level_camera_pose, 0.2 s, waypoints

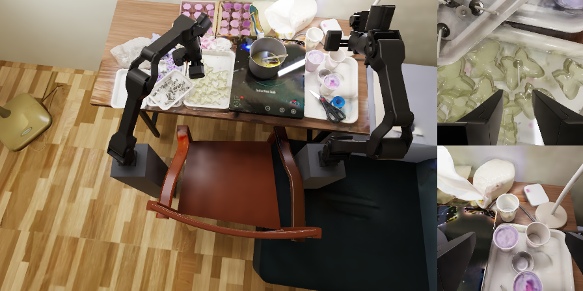R 430 705 620, 2 65 76, 100 -1 -2, 86. L -96 928 661, 8 100 1, -12 0 99, 27. Camera 993, -1 95 32, 100 1 0
R607676405502565576600499498086 L476732415508600501488500599027

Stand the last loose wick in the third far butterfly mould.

L474724413508600501488500599060
